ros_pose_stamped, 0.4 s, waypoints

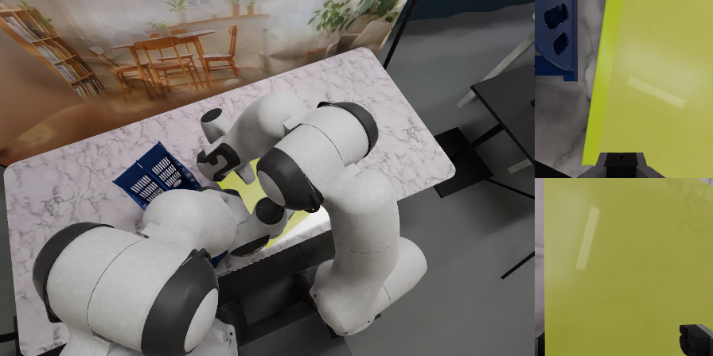R 467 -67 38, -34 -10 -94, -90 -26 35, 78. L 229 -85 61, 0 -1 -100, 44 -90 1, 0. Camera 81 -16 986, 33 -14 -93, -38 -92 0
right_pose: {position: {x: 0.4673, y: -0.0671, z: 0.0383}, orientation: {x: 0.786, y: -0.592, z: -0.106, w: 0.144}}
right_gripper: {position: 0.0780}
left_pose: {position: {x: 0.2291, y: -0.0855, z: 0.0607}, orientation: {x: 0.974, y: 0.225, z: 0.000, w: 0.004}}
left_gripper: {position: 0.0000}

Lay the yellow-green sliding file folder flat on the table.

right_pose: {position: {x: 0.4666, y: -0.0668, z: 0.0383}, orientation: {x: 0.785, y: -0.594, z: -0.107, w: 0.140}}
left_pose: {position: {x: 0.2247, y: -0.0860, z: 0.0386}, orientation: {x: 0.974, y: 0.225, z: 0.001, w: 0.003}}
